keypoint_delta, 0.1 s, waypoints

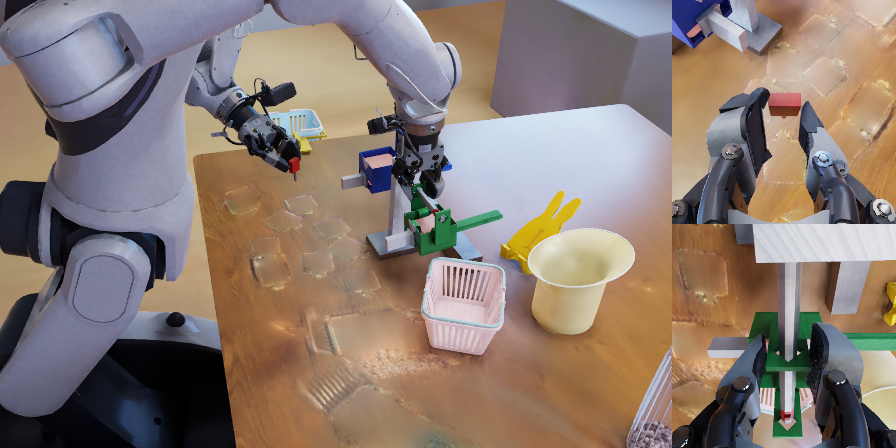R 150 651 992, 5 99 12, 93 -9 36, 30. L -90 676 1140, 71 47 -52, -57 -4 -82, 21. Camera 822, 0 59 81, 100 0 0

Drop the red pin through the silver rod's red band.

R497500508516498508483502495 L500499500507503511490502488
